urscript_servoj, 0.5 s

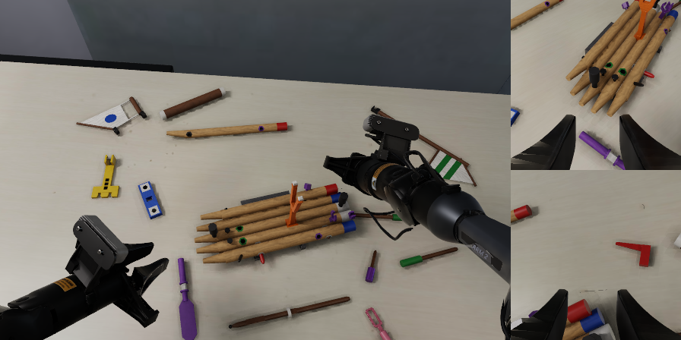R joints 24 100 -53 -19 8 46, 414 -178 127, 67 12 -74, -9 -97 -24, 34. L joints -36 43 -16 -41 12 42, 197 149 153, 66 -50 -56, -61 -80 0, 30. Camera -8 -31 734, 55 6 -83, 10 -99 0
servoj([0.4133, 1.7382, -0.9180, -0.3344, 0.1460, 0.7990]) # right
rq_move(166) # right
servoj([-0.6211, 0.7453, -0.2716, -0.7120, 0.2060, 0.7282]) # left
rq_move(176) # left

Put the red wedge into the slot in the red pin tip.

servoj([0.4132, 2.0392, -1.1398, -0.9989, 0.3657, 1.4501]) # right
rq_move(168) # right
